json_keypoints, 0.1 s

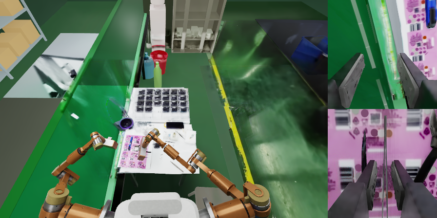R 444 151 25, 4 32 -95, 100 -10 0, 13. L 461 364 124, 20 -5 -98, -26 -96 0, 30. Camera -77 -18 1234, 63 -2 -78, -3 -100 1
{"right": {"points": [439.5, 113.1, 138.6, 427.6, 152.6, 24.7, 460.1, 149.4, 24.9]}, "left": {"points": [437.8, 370.5, 241.4, 454.9, 340.0, 123.9, 468.1, 388.3, 124.0]}}

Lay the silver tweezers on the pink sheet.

{"right": {"points": [439.3, 112.3, 154.8, 428.0, 150.9, 40.7, 458.3, 148.0, 40.8]}, "left": {"points": [437.6, 368.0, 239.7, 454.6, 337.2, 122.2, 467.9, 385.5, 122.2]}}
